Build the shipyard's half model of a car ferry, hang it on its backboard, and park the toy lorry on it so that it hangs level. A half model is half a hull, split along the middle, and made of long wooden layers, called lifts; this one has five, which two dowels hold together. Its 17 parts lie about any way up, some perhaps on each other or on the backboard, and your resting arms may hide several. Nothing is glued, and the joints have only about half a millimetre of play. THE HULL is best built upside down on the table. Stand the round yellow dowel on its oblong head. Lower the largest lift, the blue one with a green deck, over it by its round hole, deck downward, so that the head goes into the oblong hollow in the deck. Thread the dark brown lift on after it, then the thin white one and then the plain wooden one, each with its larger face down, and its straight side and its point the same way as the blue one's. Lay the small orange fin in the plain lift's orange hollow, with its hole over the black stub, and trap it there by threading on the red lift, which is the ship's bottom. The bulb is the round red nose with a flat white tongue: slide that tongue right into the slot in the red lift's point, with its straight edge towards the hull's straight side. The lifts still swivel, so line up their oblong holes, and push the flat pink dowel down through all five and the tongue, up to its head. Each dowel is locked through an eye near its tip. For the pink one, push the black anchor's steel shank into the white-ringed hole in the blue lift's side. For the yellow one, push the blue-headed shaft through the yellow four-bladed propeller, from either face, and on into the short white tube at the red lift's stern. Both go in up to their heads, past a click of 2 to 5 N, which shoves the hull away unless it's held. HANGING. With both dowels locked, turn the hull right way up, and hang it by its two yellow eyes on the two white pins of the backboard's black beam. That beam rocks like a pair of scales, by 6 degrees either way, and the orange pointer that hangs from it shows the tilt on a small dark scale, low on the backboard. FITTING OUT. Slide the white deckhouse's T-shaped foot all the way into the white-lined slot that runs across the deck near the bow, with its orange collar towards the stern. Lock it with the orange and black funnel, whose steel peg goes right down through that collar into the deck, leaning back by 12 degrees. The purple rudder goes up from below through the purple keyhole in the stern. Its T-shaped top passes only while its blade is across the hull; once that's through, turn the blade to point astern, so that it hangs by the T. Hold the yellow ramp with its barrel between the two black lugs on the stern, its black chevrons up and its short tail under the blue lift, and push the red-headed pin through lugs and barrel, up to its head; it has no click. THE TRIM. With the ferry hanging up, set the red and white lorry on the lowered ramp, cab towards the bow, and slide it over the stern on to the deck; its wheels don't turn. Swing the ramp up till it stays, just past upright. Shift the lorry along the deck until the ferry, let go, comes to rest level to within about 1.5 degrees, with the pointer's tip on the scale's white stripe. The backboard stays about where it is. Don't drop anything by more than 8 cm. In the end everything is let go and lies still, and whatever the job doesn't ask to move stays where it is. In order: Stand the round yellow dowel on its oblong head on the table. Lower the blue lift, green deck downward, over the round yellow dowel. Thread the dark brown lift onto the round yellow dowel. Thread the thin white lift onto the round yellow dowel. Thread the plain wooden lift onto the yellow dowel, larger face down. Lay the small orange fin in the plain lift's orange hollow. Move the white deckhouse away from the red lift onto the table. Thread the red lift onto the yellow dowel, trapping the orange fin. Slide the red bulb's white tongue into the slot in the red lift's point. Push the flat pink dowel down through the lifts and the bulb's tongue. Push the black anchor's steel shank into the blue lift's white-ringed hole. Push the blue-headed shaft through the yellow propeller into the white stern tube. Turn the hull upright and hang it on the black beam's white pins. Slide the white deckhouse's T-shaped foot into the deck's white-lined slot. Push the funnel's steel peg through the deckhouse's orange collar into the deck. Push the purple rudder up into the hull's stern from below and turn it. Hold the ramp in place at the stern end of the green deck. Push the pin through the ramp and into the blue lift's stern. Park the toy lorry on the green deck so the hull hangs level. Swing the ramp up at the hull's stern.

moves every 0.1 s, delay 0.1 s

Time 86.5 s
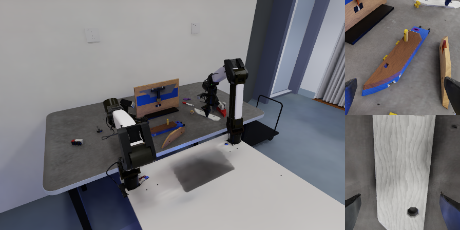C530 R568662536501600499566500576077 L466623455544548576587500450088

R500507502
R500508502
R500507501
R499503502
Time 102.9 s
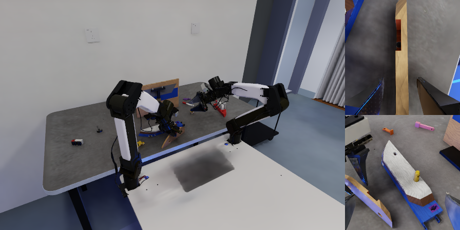C530 R528624492413549499499500600088 L506657471531587539578500437034

L502506503
L502505502
L502505503
L502505503
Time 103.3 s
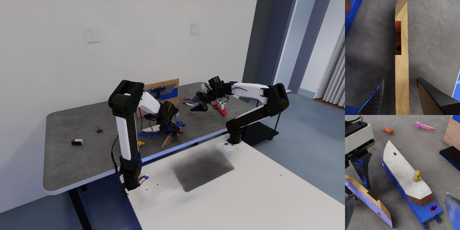C530 R528624492413549499499499600088 L507660472531587539578500437034

L501503502
hold
L500500500500500500466
L500500500500500500466
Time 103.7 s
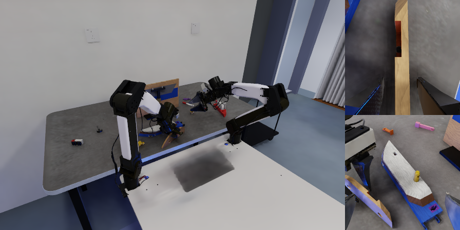C530 R528624492413549499499499600088 L507661472531587539578500437019

L500500500500500500481
L500500500500500500490
L500500500500500500490
L500500500500500500490
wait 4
R497496502493504497482 L499489499
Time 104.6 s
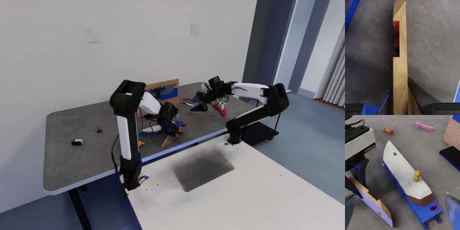C530 R528624492413549499499499600088 L507661472531587539578500437011

R494493503485507496482 L497478497
R494493505481510494491 L490474502506503504490
R494495505480511493500 L484478506512505507490
R493496505481511492500 L479486510515506511490
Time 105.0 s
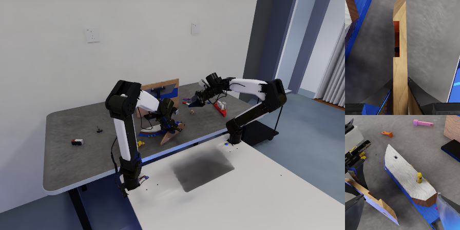C530 R525620494415553497509520598071 L504652472530585544576507435011

R493497505481511492500 L479492511516507512490
R493497505481511492500 L479492512517507512490
R493496505481512492500 L479490512518506512490
R492497505482512492500 L479489512518505513490
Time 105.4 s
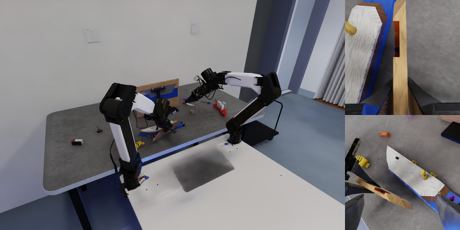C530 R522617496420559494524541588071 L496650475521578558568531433011

R492498505482513492500 L478488511518504514490
R492499504483513491500 L478487510517504515490
R492499504483513491500 L477486509516504515490
R492499505483513490500 L479486509516503515490
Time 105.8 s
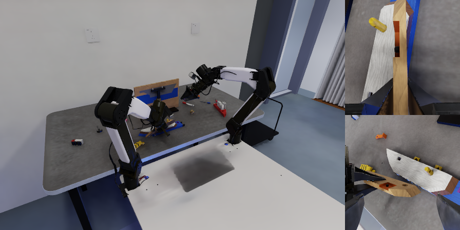C530 R518615497424565492540556573071 L487647478511568572556556439011

R492500505483514490500 L481487510516503515490
R492501504484514490500 L483486511516504516490
R491502504484514490500 L485485512516504516490
R491502504485515490500 L489484514515504516490
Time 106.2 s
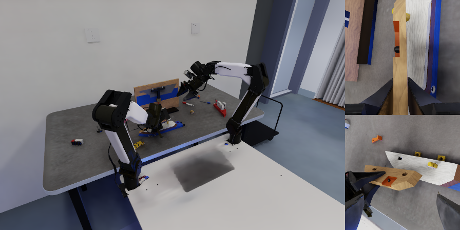C530 R513614499430571489556564552071 L480644480502556583540576448011

R491502504485515489500 L491485515515505516490
R491503503486515489500 L493486515515505516490
R491504503486515489500 L495485515515505516490
R491505503486516489500 L498484516515505516490
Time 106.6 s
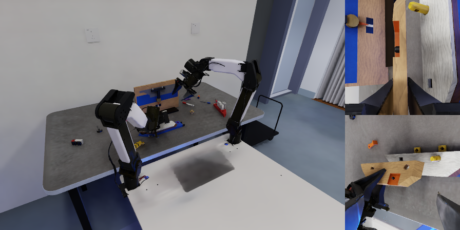C530 R509613500436576487571564528071 L478641485498541591520589460011

R491505503487516488500 L499484515515505516490
R492506502487516488500 L498484513515505517490
R492507502488517488500 L497483511515504517490
R492508502488517487500 L497483509515503517490
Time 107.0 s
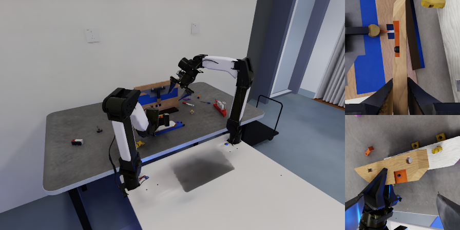C530 R504613500443581485581558503071 L477638490497526597498597474011

R491508501489517487500 L497483507515502517490
R492509501489517487500 L497486504511501511490
R492510500490518487500 L498490501506500504490
R492511500491518486500 L499494500
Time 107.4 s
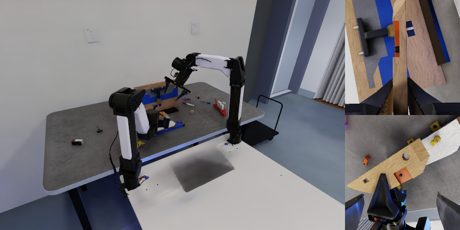C530 R499614500451585484586546478071 L477634492497513599483598487011

R492511500491518486500 L499497500
R493512500491519486500 L499498500
R494512499492519486500 L499498500
R494513498493519486500 L499498500
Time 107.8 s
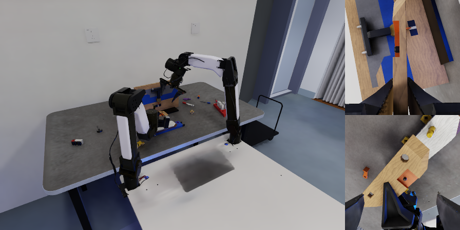C530 R494616499459590483584530455071 L477634492497513599483598487011

R495514498494519486500
R495515498494520485500
R495515498495520485500
R497515497496519486500
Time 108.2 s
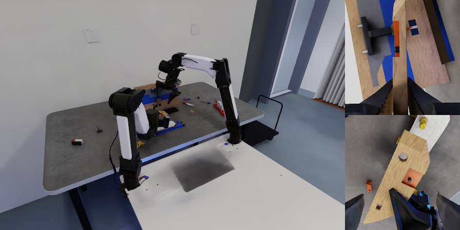C530 R489619498467593484574515434071 L477634492497512599483598487011

R499514497497516487500
R500513498498514489500
R503511499499508491500
R503510500500507492500
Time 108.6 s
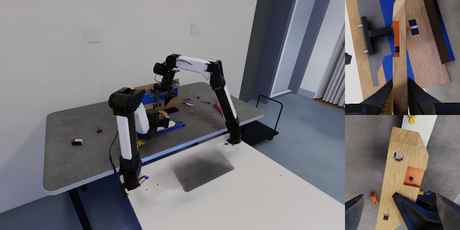C530 R487622496473595485563505423071 L477634492497512599483598487011

R503510499500508491500
R502512498500510490500
R502513498499510490500
R504510500500507492500
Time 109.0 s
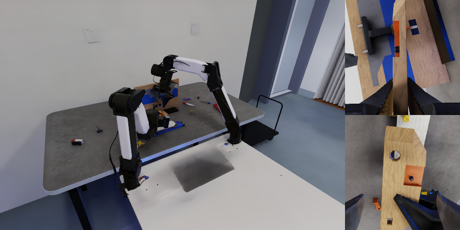C530 R485623495478596486555500417071 L477634492497512599483598487011

R506508500501503494500
R506506501501501495500
R505506501501501496500
R506506501501500496500
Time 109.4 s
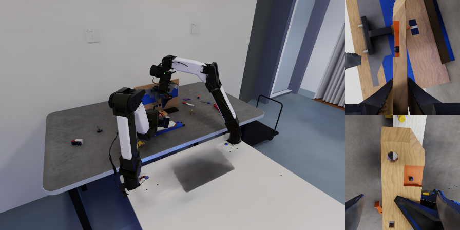C530 R485624495479597486553499415071 L477634492497512599483598487011

R506507501501500496500
R504504501501500497500
R503503500
R501502500
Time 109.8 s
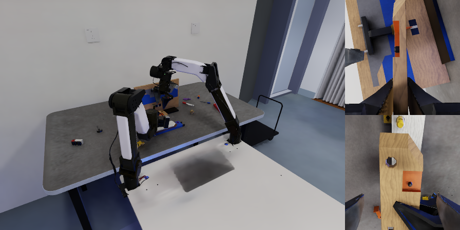C530 R487625495482597487553498415071 L477634492497512599483598487011

hold
hold
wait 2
R498509499
R497517498499500499500
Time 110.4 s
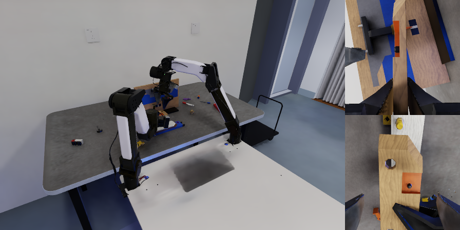C530 R487627495483598487553498415071 L477634492497512599483598487011

R496513498
R496509499
R496510498
R496508499500501500500
